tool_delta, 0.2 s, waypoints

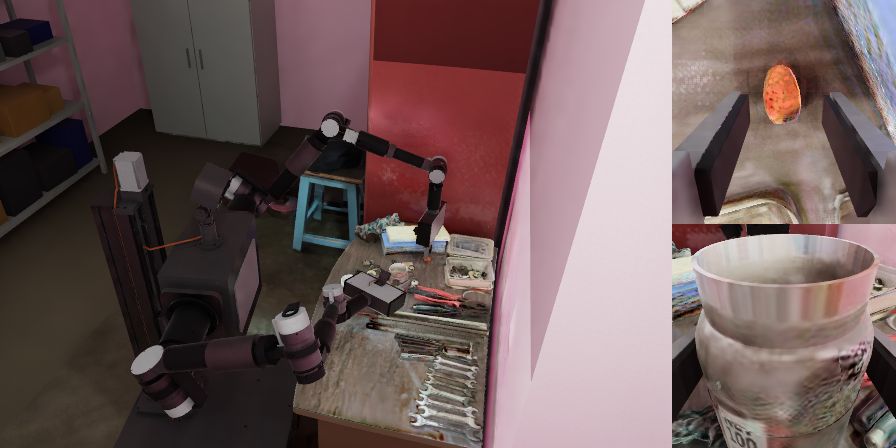R 177 1045 1246, 60 21 77, 79 0 -61, 59. L 304 1113 1459, 0 100 0, 45 0 89, 29. Base. Camera 1146, 0 56 83, 100 0 0

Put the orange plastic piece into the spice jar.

R501497500500500500459 L500499509 B500500500
